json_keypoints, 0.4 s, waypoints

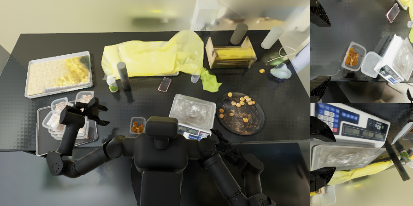R 175 -359 186, 79 45 -40, 51 -14 85, 59. L 265 363 212, 10 -66 -74, -94 -32 16, 105. Camera -190 31 1327, 46 1 -89, 3 -100 1
{"right": {"points": [80.1, -413.1, 234.3, 155.4, -353.1, 152.6, 195.6, -364.2, 219.3]}, "left": {"points": [252.4, 442.5, 301.2, 206.1, 342.9, 222.1, 323.2, 382.6, 202.6]}}

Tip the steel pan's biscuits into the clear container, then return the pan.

{"right": {"points": [78.5, -413.5, 236.0, 152.7, -353.8, 152.9, 194.1, -364.9, 219.9]}, "left": {"points": [252.7, 442.2, 301.9, 206.3, 342.9, 222.4, 323.5, 382.6, 203.0]}}
